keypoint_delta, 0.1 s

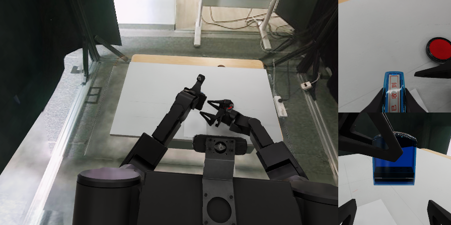R 173 817 616, -84 1 54, 54 2 84, 75. L 135 766 638, 41 64 65, 84 0 -54, 18. Camera 886, 0 81 58, 100 0 0

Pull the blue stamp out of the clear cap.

R498494505498498496502496504 L500500500485500510516500490
